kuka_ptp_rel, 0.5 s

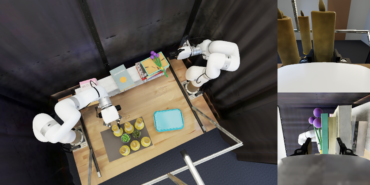R joints -120 -18 -5 15 66 103 -60, 251 -408 263, 16 99 0, 0 0 -100, 51. L joints 47 -3 -20 40 -65 103 -38, -108 199 279, -99 0 -14, 0 100 0, 40. Camera -294 112 1481, 29 -13 -95, -41 -91 0

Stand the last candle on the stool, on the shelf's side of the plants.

R: GRIP(51.6)
L: PTP_REL {A1 -0.30, A2 0.18, A3 -0.42, A4 -0.58, A5 -0.37, A6 -0.70, A7 0.49}
L: GRIP(0.0)
